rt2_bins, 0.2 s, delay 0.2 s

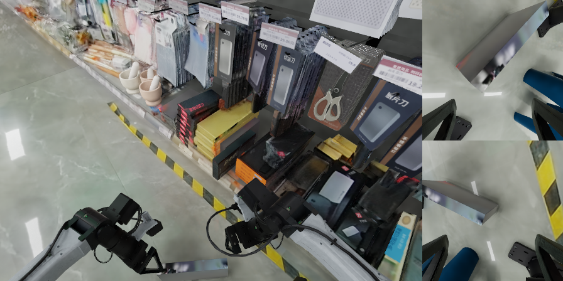R 147 -151 209, 6 36 -93, 32 -89 -33, 98. L 121 120 169, -22 -52 -83, -52 -65 55, 85. Camera -77 -56 886, 68 -4 -73, -8 -100 -2

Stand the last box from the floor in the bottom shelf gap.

0 129 117 138 123 102 134 0 127 129 127 119 107 112 39
